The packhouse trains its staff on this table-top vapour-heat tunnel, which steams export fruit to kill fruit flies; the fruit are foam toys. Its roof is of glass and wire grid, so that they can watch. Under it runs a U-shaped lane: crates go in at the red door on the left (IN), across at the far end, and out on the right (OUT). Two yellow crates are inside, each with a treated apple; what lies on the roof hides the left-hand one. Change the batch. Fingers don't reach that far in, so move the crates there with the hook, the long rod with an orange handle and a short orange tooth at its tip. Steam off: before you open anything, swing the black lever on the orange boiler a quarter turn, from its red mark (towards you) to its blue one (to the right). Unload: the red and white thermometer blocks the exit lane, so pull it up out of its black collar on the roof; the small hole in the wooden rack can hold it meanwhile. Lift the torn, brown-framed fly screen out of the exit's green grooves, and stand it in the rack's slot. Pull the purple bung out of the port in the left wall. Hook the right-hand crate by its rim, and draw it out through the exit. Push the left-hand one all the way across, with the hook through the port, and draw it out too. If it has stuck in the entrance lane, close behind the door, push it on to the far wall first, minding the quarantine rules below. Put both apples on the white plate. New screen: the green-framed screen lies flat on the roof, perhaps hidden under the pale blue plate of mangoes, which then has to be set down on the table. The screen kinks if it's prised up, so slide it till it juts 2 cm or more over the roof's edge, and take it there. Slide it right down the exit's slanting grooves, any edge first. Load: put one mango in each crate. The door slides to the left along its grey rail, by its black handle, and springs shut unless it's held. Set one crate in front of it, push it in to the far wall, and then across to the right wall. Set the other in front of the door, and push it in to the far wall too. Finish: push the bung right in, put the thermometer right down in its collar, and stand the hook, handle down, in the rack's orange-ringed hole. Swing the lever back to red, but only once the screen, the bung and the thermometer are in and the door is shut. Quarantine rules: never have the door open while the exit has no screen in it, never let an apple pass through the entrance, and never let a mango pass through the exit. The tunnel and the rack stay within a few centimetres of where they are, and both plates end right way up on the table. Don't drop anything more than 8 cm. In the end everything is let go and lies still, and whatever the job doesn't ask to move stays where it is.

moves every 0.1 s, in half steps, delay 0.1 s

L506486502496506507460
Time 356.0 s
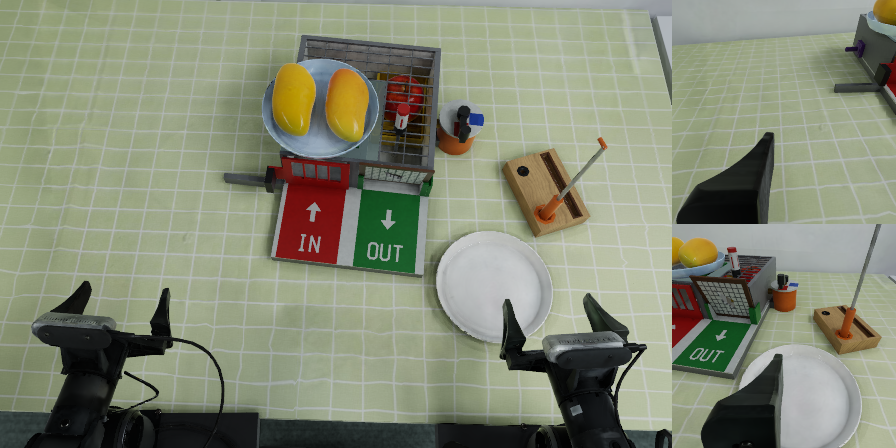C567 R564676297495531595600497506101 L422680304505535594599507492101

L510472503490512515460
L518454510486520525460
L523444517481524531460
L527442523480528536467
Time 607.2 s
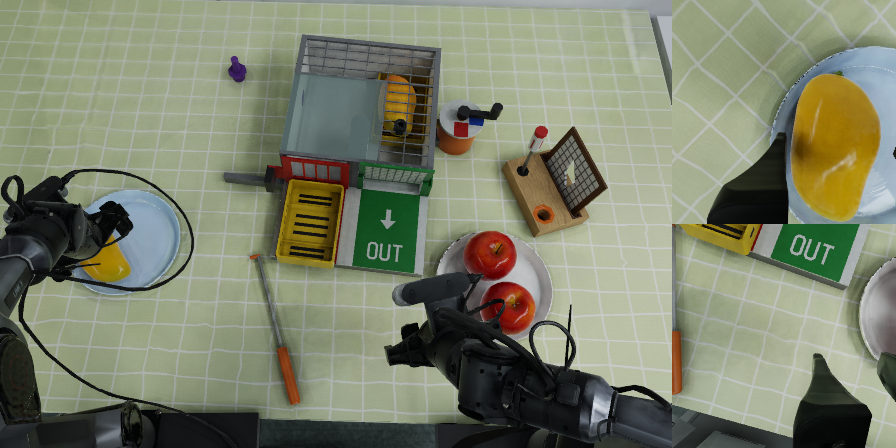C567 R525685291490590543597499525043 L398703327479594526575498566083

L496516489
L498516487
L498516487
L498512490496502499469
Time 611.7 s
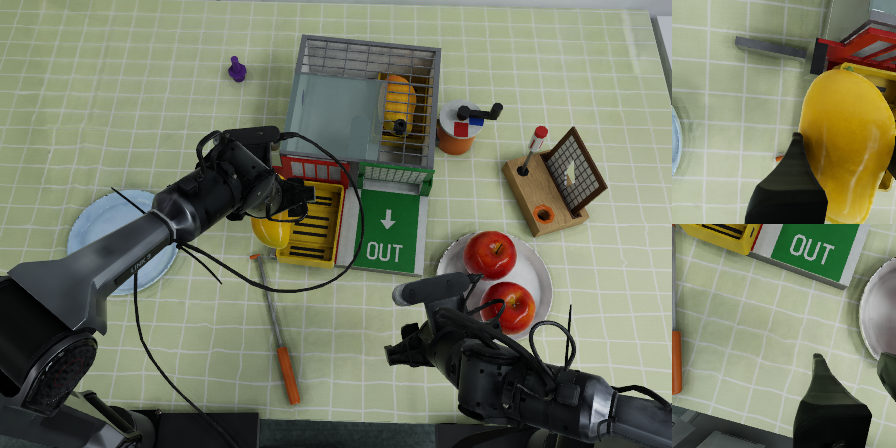C567 R525685291490590543597499525043 L471688337506595529600494502061

L548496494503516505490
L541496495503512505490
L534494497503510505490
L523490501503506503490
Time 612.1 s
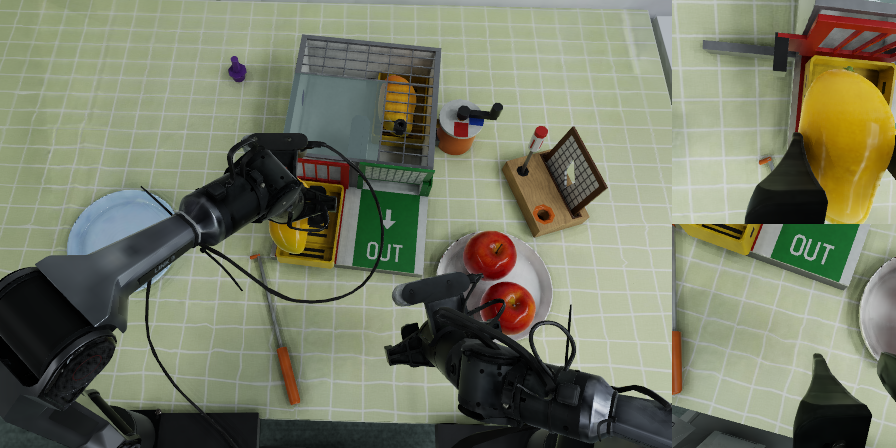C567 R525685291490590543597499525043 L478690336505595530600497493061

L518490500503506503490
L518490500503506503490
L521490500503506503490
L521490500503506503490
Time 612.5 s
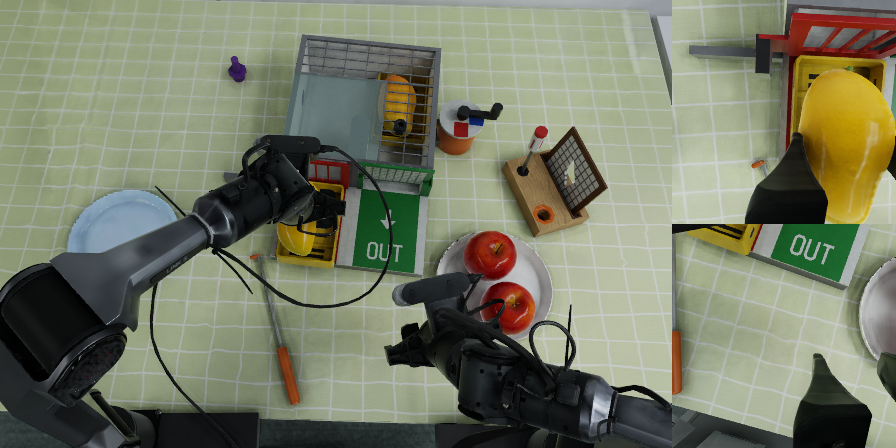C567 R525685291490590543597499525043 L481690336505595531599498489061

L520490501503506503490
L516488500
L510488501
L504486501
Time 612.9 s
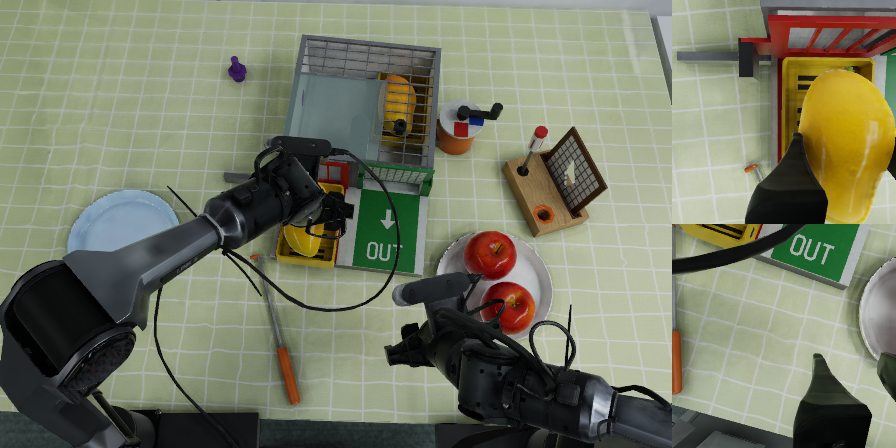C567 R525685291490590543597499525043 L483691336505595531599499486061

L504486501
L504486501
L503486500
L502488501
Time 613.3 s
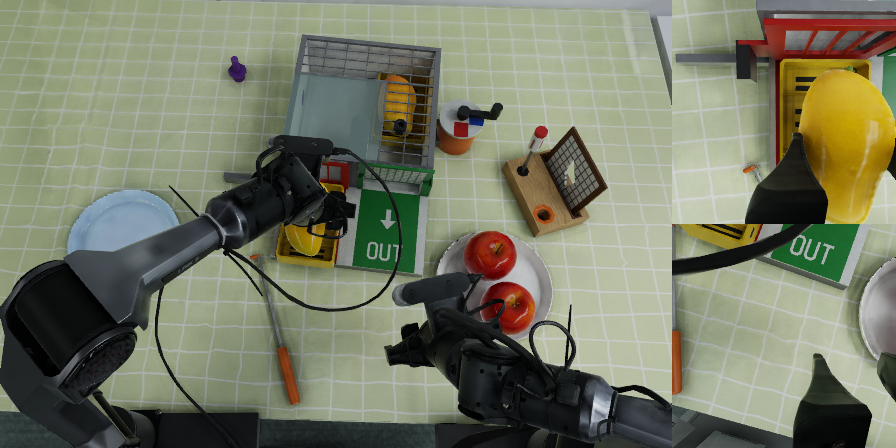C567 R525685291490590543597499525043 L484690336505595532599499486061

L500492500
L500494500
hold
hold
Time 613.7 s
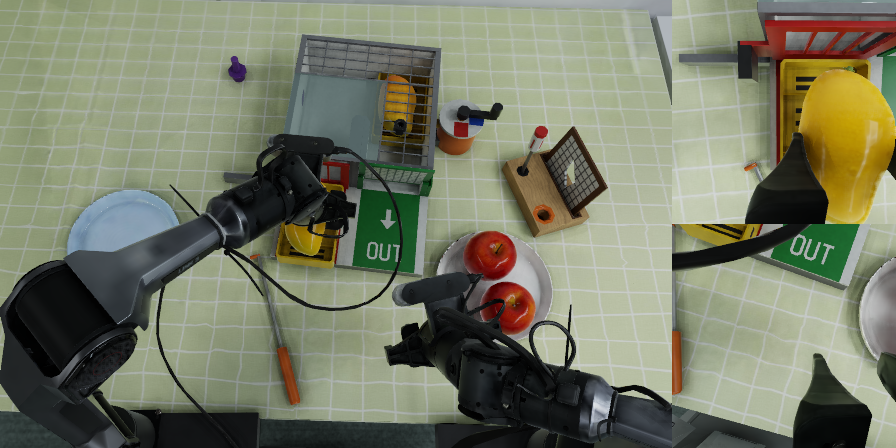C567 R525685291490590543597499525043 L483690336504595531599500486061

hold
L500514503
L499528507
L499536510
L498538509
L496536507500498500490
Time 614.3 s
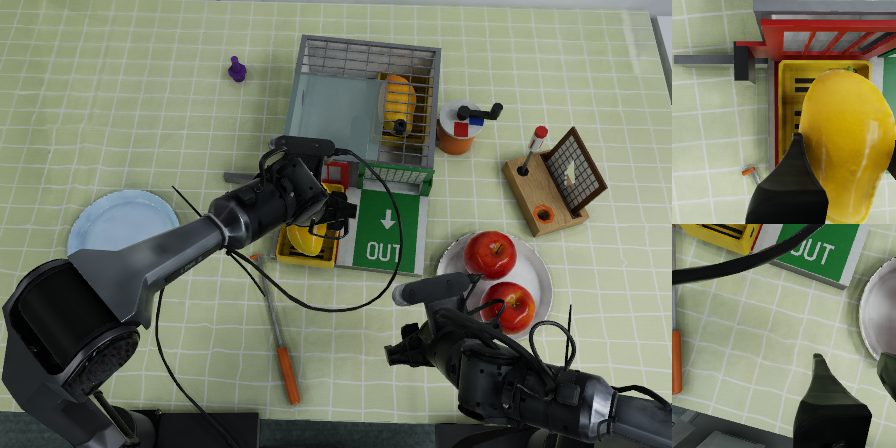C567 R525685291490590543597499525043 L484692337505595532599500486061

L496532507
L496532507
L496532507
L496530507
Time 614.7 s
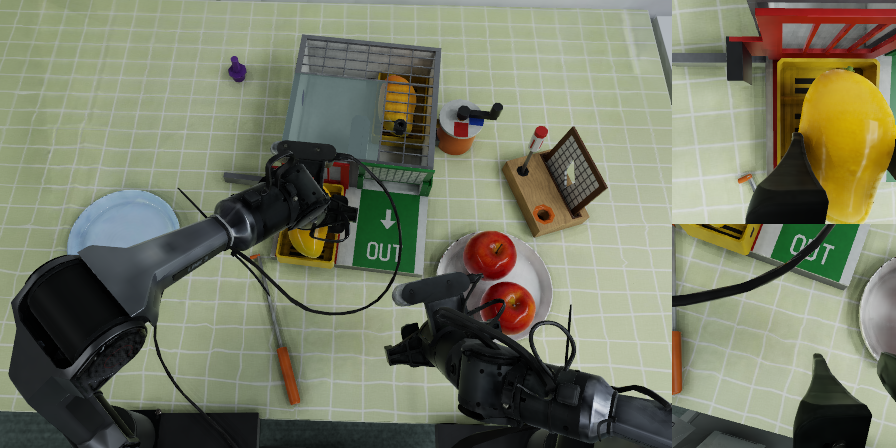C567 R525685291490590543597499525043 L484696337505595532599500486061

L496530507
L495526506
L493520505
L495516503
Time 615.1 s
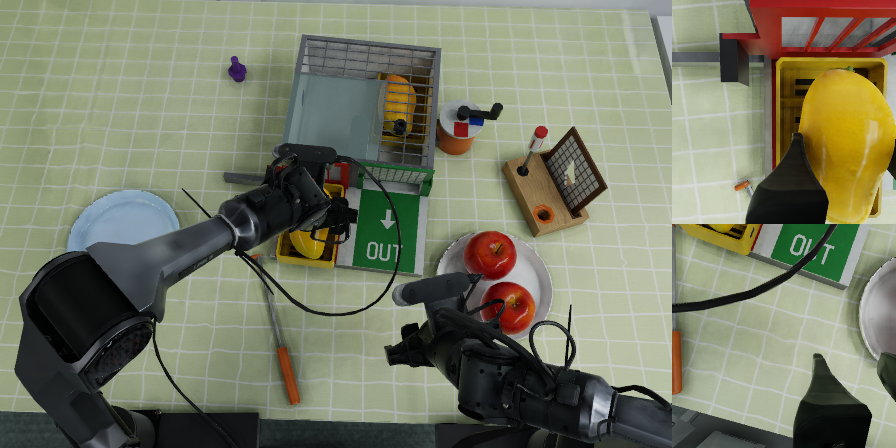C567 R525685291490590543597499525043 L484698338505595532599500486061

L495514503
L495514503
L495514503
L496512502
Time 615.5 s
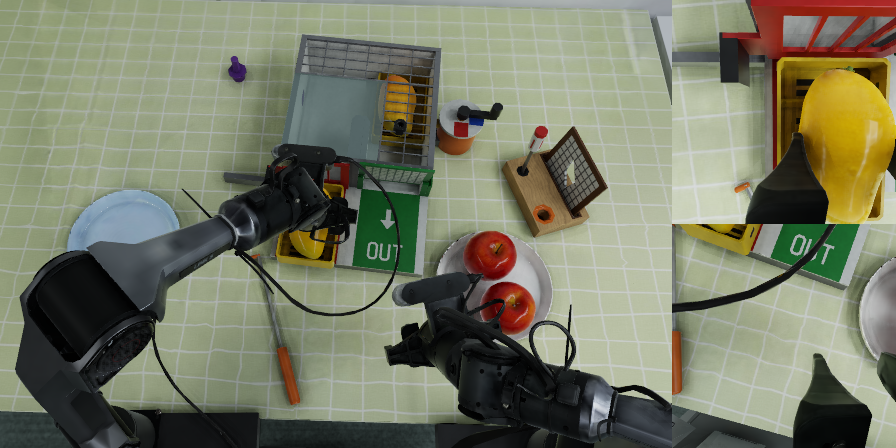C567 R525685291490590543597499525043 L484699338505595532599500486061

L497506500
L497506500
L497506497
L497506497
